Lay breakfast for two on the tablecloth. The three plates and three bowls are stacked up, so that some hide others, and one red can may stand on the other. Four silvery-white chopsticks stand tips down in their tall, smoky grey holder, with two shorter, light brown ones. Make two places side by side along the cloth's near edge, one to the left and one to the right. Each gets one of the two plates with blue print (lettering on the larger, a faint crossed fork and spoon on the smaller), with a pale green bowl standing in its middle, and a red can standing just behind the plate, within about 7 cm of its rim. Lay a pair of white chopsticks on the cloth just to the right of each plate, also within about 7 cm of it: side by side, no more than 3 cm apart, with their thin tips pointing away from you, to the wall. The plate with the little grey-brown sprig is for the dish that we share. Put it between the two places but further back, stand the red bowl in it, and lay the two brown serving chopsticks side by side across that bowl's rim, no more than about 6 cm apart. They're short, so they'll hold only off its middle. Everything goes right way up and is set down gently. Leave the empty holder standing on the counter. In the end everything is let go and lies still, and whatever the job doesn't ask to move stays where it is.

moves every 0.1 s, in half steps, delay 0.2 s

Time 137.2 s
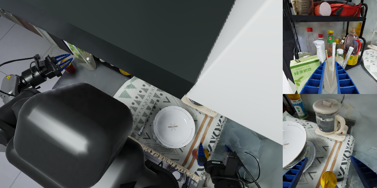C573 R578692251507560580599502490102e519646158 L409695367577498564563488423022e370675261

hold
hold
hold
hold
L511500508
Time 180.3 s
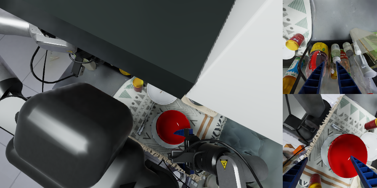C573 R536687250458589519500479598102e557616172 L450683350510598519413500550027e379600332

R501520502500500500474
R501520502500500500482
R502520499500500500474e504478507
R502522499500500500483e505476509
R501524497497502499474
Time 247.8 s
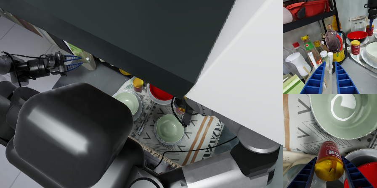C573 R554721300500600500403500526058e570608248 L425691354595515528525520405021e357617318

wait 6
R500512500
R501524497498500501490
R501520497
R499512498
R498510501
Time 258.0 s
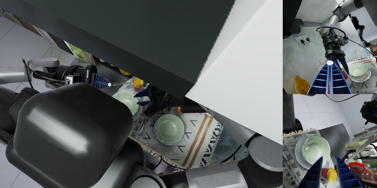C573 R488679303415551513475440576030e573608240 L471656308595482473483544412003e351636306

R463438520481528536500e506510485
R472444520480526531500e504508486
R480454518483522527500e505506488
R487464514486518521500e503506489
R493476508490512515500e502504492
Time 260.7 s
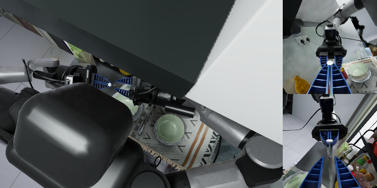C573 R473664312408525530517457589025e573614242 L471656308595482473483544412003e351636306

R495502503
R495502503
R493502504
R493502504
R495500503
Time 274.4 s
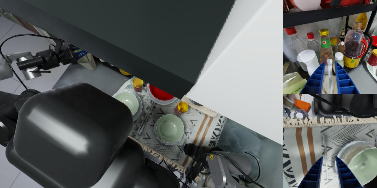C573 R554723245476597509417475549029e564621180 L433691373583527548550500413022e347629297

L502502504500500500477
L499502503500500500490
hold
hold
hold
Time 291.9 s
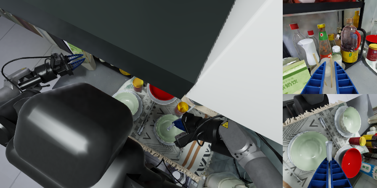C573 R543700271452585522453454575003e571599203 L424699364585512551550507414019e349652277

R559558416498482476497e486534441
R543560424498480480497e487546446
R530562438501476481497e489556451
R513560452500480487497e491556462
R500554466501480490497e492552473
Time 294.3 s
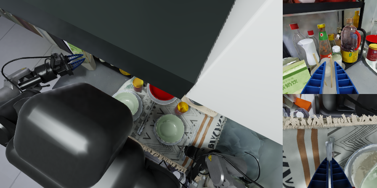C573 R557734244476596509417474549003e565625183 L424699364585512551550507414019e349652277

R502522499498502501497
R503516501
R503512501
R502508499500500500514
R502502499500500500509
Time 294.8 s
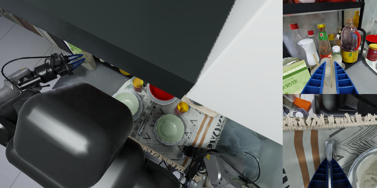C573 R557739244475596509417474550004e564630183 L424699364585512551550507414019e349652277

R502500499500500500506
hold
hold
hold
R508478498
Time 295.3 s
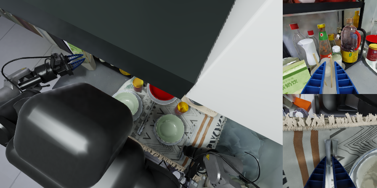C573 R557738244475596509417474550012e565626183 L424699364585512551550507414019e349652277

R513456495
R535438477
R550430457
R567428439496500497505
R572430431496500497505
R575428432497502499509
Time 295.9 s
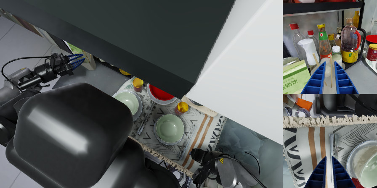C573 R568722236475596509416473548015e563615180 L424699364585512551550507414019e349652277

R574426439500506500506
R574426444501504497508
R571428446501502497506
R557444458499504498506
R544458467
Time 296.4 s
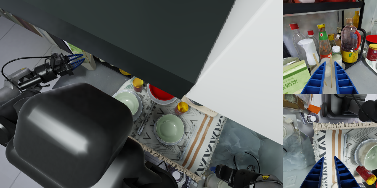C573 R583705222475596508416474548026e557611173 L424699364585512551550507414019e349652277

R520478482e500478504
R506492494e500480504
R500500496
hold
hold
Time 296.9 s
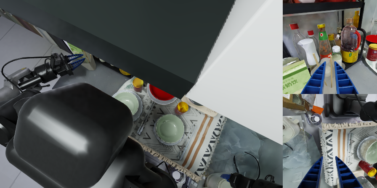C573 R589700218475597509417474550029e556609172 L424699364585512551550507414019e350653277

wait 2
L511504503
L520506507499500503500
L528508510
L521504505
L520502507
L523504513
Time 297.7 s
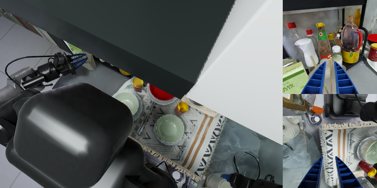C573 R589700218475597508417474550029e556609172 L428701366585513551550507414019e350654279

L528502514
L517502507
L512500505
L512502505
L509500504500502500480
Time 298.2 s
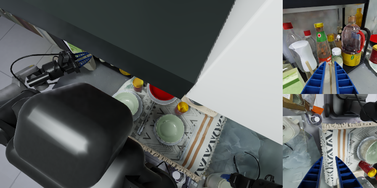C573 R589700218475597509417475550029e556609172 L433701368585513551550507414019e352656281

L504500500500500500480
L500500500500500500492
hold
hold
hold
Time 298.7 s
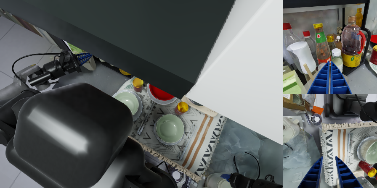C573 R589700218475597509417475550029e556609172 L433701368586513550550507414003e351655281

L496484497
L494468494502500499498
L490436490508502493498
L485412485509502488498
L483394484511502487498
L481386481511502487498
L479386482513502486498
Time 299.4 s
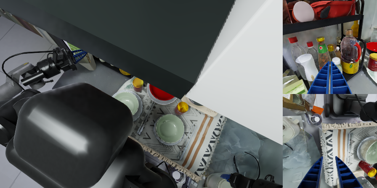C573 R589700218475597508417475550029e556609172 L431684366587504550549509413003e349650277

L479388482513502486498
L483412486510500490498
L489434488507500492498
L494466494
L497488499
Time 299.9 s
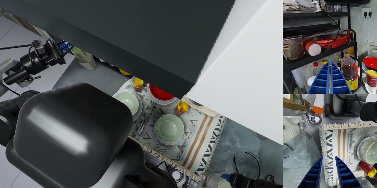C573 R589700218475597508417474550029e556609172 L427659362587490548549512414003e346643270

L499500498
hold
L505498497500502500498e501500502
L522498490499508498498e502508508
L546496480500516496498e504520516
L571492466502522495498e509530525
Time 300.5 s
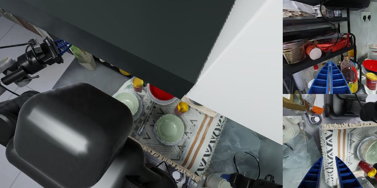C573 R589700218475597508417474550029e556609172 L429658361589489545546511412003e347644272

L589488454502530492498e514538534
L603486442502536492498e517544543
L615484431503542494498e523548551
L621478416507546496498e530550559
L621476405511548499498e536550567
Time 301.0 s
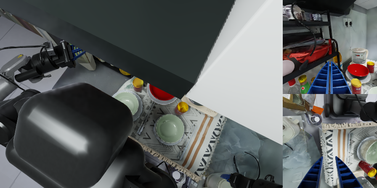C573 R589700218475597508417474550029e556609172 L454656346597485516518510402003e351653282

L620478394514550501498e543546575
L614480386516552505498e551542582
L604484380520552507498e556534588
L592490380526548511498e562524589
L582498383530546513498e566516589
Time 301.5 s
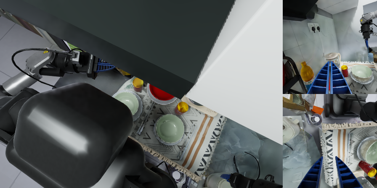C573 R589700218475597508417474550029e556609172 L482653319595492471474522406003e363662300

L570502389534542516498e573506588
L560508401536536517498e573496585
L551512413540530515498e573484581
L544514426542524514498e572476575
L538514441541518512498e571470568
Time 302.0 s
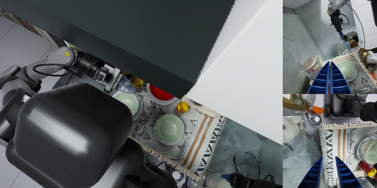C573 R589700218475597508417474550029e556609172 L497656296583516446444539427003e378663319

L534514454541514509498e566464560
L531512465540512506498e563460553
L526506472536508503498e556458545
L524504480531504503498e549460535
L520502487528504501498e542464527
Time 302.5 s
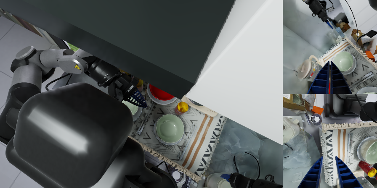C573 R589700218475597508417474550029e556609172 L506660286575542448434555449003e393655333

L516500491522502499498e532470521
L510498493515502499498e524478514
L506498494509502500498e514486509
L504500498e506494503
hold
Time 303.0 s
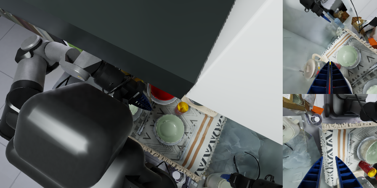C573 R589700218475597508417474550029e556609172 L510660285574551455433562459003e401648339

hold
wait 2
L506510503503502501498e505500502
L519542515513504507498e522498504
L532584530525508514498e545496508
L536622542536516521498e564490509
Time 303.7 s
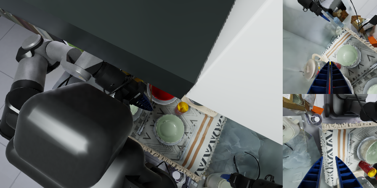C573 R589700218475597508417474550029e556609172 L511663286572554457431563463003e405647339

L532652555546520530498e577484508
L519666569553524535498e584478504
L500662580556526536498e580474500
L488638586553526535498e569474497
L482602580544522531498e556478495
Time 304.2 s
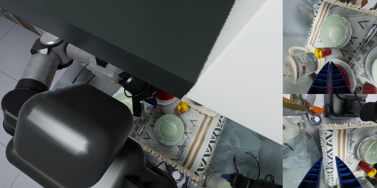C573 R589700218475597508417474550029e556609172 L517704304544587478412547508003e422644340

L487558555528512519498e534486495
L494522523511504508498e512492498
L500504504
hold
hold
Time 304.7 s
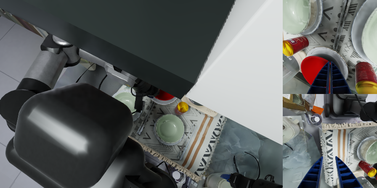C573 R589700218475597508417474550029e556609172 L514715313532594490409534522003e430641340

hold
L500512500
L500524500501500497498
L498520501
L497514499
L499510498
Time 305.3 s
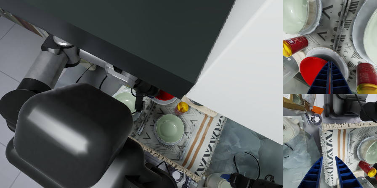C573 R589700218475597508417474550029e556609172 L515718313533594490409535522003e430642340

L497512499
L498510501
L500506500500500500514
L500502500500500500510
L500502500500500500506
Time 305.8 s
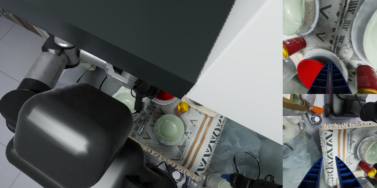C573 R589700218475597508417474550029e556609172 L514720313533594490409535522005e429643339

hold
hold
hold
L496484502
L492468502
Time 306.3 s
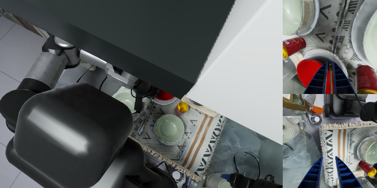C573 R589700218475597508417474550029e556609172 L514720313533594490409535522012e429642340

L491448505
L493438504
L498444505
L502454504
L499476503
